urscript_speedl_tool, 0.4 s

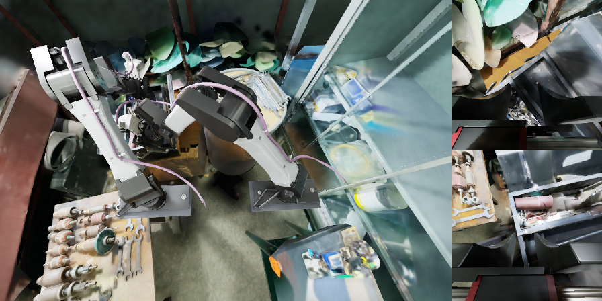R -306 605 296, -77 63 -2, -3 -1 100, 42. L -375 618 584, 33 62 71, 92 -4 -39, 61. Camera 753, 2 91 41, 100 -2 0

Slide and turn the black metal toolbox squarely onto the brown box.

speedl(in_tool([0.009, 0.017, 0.013, -0.08, 0.03, 0.06]), a=5) # right
rq_move(137) # right
speedl(in_tool([0.011, 0.009, 0.024, -0.11, -0.01, 0.06]), a=5) # left
rq_move(80) # left
